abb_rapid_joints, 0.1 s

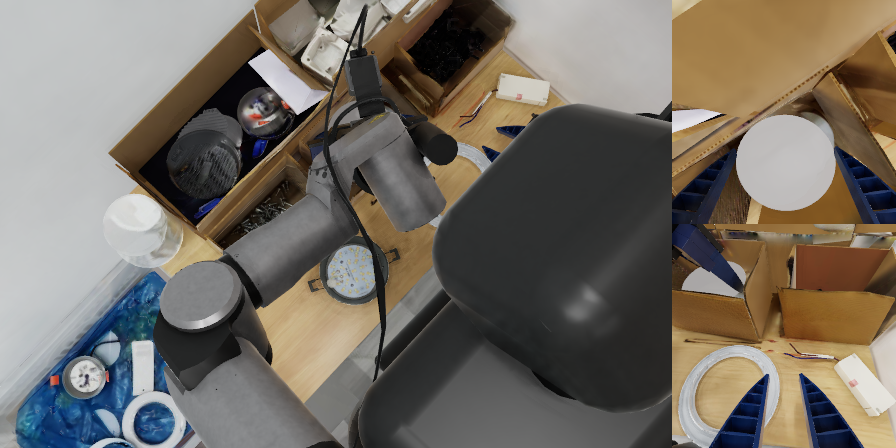R joints 57 -22 15 -120 31 0 -51, 162 -252 69, 80 7 -60, 10 -100 1, 30. L joints -68 11 -86 -89 34 70 20, 315 -132 79, 35 -24 -91, -55 -83 1, 96. Camera 131 118 1226, 10 -11 -99, -73 -68 0
T_ROB_R: MoveAbsJ [56.9,-22.3,14.5,-119.9,31.3,0.0,-51.2], vmax, fine, tool0;
T_ROB_R: g_MoveTo 29.8;
T_ROB_L: MoveAbsJ [-68.3,11.2,-86.2,-89.4,34.5,70.0,20.0], vmax, fine, tool0;
T_ROB_L: g_MoveTo 96.0;

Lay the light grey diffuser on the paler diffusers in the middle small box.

T_ROB_R: g_MoveTo 30.7;
T_ROB_L: g_MoveTo 93.3;
